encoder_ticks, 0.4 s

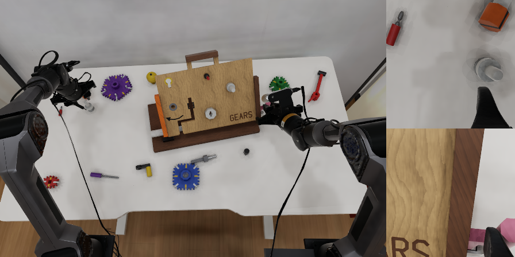R joints 10 119 -45 -12 -32 6, 441 -204 99, 73 24 -64, 31 -95 -1, 16. L joints 14 130 -94 6 41 -19, 484 439 96, 23 12 -96, 48 -88 0, 37. Camera 14 -10 873, 41 6 -91, 2 -100 -6
2160,3398,1535,1910,1689,2116,16,2203,3529,976,2121,2513,1829,37

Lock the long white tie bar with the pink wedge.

2155,3432,1532,1897,1672,2128,0,2203,3529,976,2121,2513,1829,38
